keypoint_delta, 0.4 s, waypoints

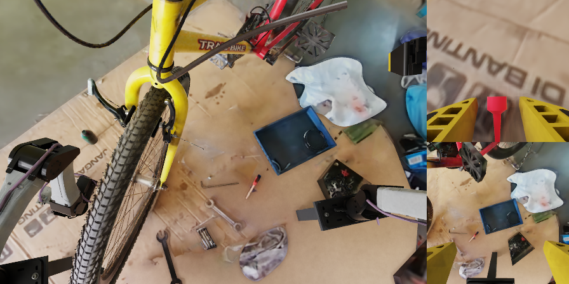R 451 404 328, -10 88 47, 98 0 20, 94. L -493 1047 103, -67 72 21, 29 0 96, 45. Camera 1061, 8 94 32, 100 -9 0

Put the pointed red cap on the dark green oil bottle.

R500500500 L500500498502501502498499494
